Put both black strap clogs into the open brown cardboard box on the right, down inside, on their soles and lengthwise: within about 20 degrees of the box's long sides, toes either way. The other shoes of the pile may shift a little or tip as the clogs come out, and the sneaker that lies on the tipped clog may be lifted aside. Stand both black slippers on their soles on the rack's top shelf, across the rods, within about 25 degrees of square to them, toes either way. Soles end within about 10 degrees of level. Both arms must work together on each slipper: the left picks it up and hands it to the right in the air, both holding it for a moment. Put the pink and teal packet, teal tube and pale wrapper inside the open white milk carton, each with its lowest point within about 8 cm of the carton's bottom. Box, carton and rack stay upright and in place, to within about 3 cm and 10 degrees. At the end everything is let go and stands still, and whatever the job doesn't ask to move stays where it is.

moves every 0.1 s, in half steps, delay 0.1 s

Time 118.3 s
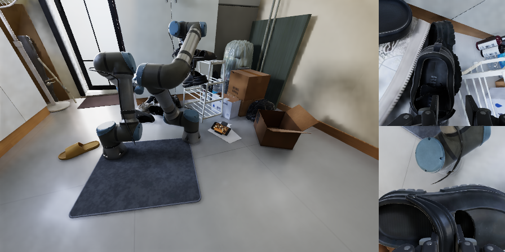C532 R508557520523595477443532575022 L434624605563563545569427505039

R529446474501542486490
R527446472502544484490
R528446470502544484490
R526446467504544484490
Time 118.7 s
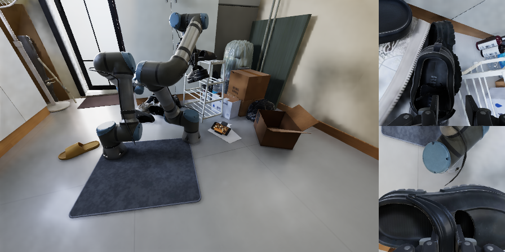C532 R512548515524593473464535587022 L434624605563563545569427505039

R524448467502542484490
R520448466502542482490
R520448466502542482490
R519448463502542482490
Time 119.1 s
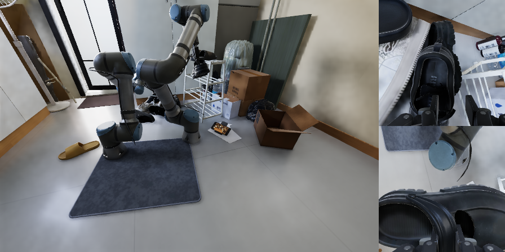C532 R517537508526590466496536593022 L434624605563563545569427505039

R517450463502542482490
R514456466502536484490
R511462472501532486490
R507470477500524490490
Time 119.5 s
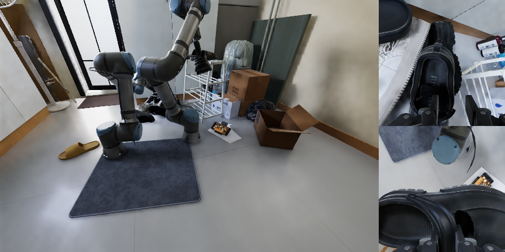C532 R519530503527588462521534592022 L434624605563563545569427505039

R506476483502520490490
R504488491501510496490
R503496497
hold
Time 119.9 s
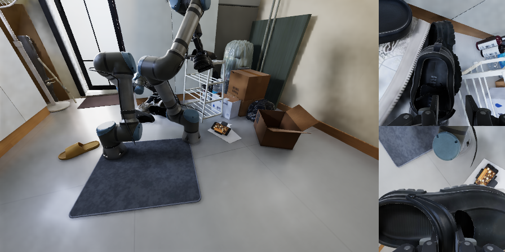C532 R521525499526587459535531588022 L434624605563563545569427505039

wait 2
R503500505502502499490
R511504515505508497490
R524510530507520496490
R538518548510532494490
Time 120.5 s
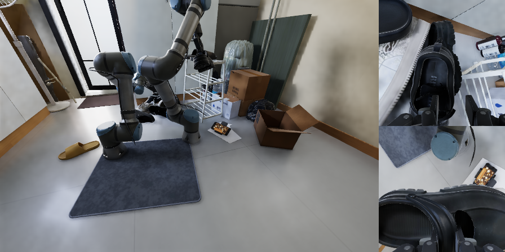C532 R521525500526587459536530588022 L434624605563563545569427505039

R553526562514544493490
R569534572516552492490
R589542577519560490490
R607548579519568488490
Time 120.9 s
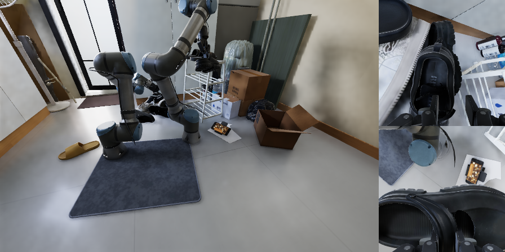C532 R530529510520590461558522579022 L434624605563563545569427505039

R624556575520576486490
R640564570520582484490
R656574560520588484490
R670582546520592484490
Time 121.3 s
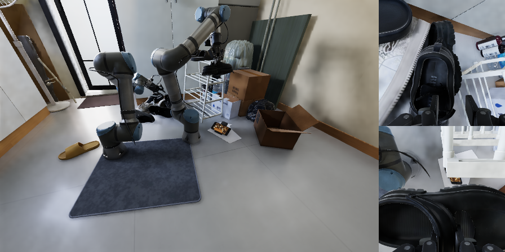C532 R555541525510593466591505540022 L434624605563563545569427505039

R682590529520596484490
R687596509520596484490
R691600490518598484490
R690604469518598486490
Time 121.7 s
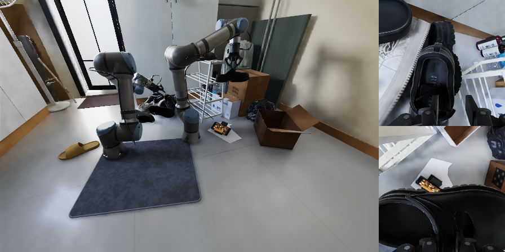C532 R584554530502596474599495489022 L434624605563563545569427505039

R686608452516598485490
R678610433515596487490
R667610418513594487490
R654606407513588489490
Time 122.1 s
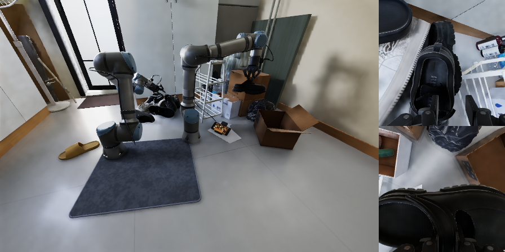C532 R622576520498599485568490427022 L434624605563563545569427505039

R637604399512582491490
R621598397512576493490
R602590399512570495490
R586580405510562494490
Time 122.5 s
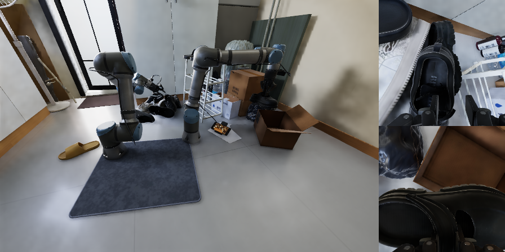C532 R646594502499600494522494403022 L434624605563563545569427505039

R567570415507552496490
R552558430507542496490
R535542449505532497490
R522526468504520499490
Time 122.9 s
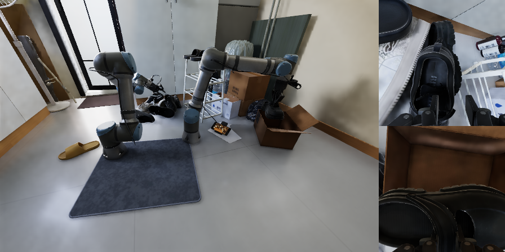C532 R657605489501600498493498400022 L434624605563563545569427505039

R510512486502508500490
R503504497
hold
hold
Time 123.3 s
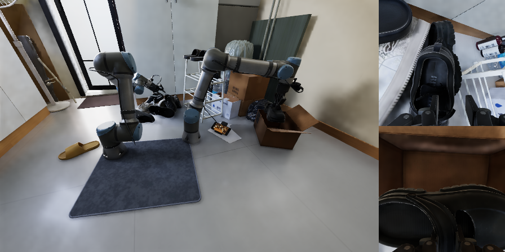C532 R660608485501600500485500401022 L434624605563563545569427505039

hold
R502520500
R506572501
R504640501
R493688504498498501490
R476698507
